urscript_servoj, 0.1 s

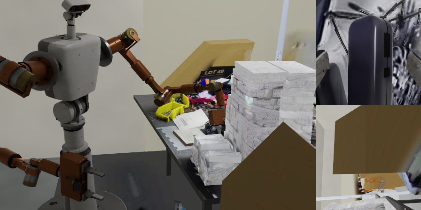R joints 72 -101 -65 -114 74 13 27, 492 -475 231, 100 -3 -8, -8 0 -100, 84. L joints 47 79 -92 -70 -29 88 29, 701 474 56, 26 -23 -94, -67 -74 -1, 59. Base. Camera 1064 -1281 876, -38 86 -34, 91 41 0
servoj([1.2652, -1.7630, -1.1300, -1.9967, 1.2876, 0.2353, 0.4715]) # right
rq_move(1) # right
servoj([0.8238, 1.3819, -1.5990, -1.2174, -0.5134, 1.5300, 0.5124]) # left
rq_move(75) # left
set_base([0.000, 0.000, 0.0000])

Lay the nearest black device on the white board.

servoj([0.8226, 1.3895, -1.5961, -1.1907, -0.5077, 1.5052, 0.5203]) # left
rq_move(74) # left
set_base([0.000, 0.000, 0.0002])
